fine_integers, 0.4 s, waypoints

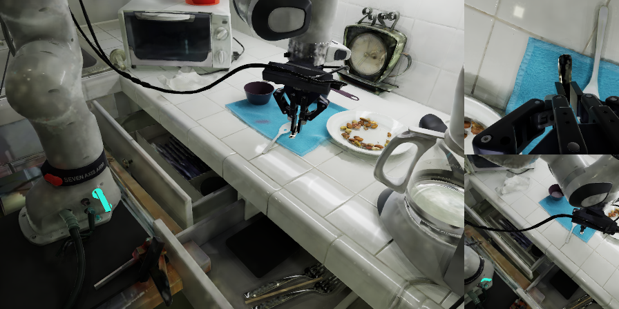R 447 -241 248, -1 0 -100, -37 93 0, 12. Camera -131 -672 691, 52 60 -60, 76 -65 1
44707,-24061,24786,5825,-30815,-40,1222

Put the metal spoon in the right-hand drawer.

32634,-32300,28016,728,-31334,-30,21
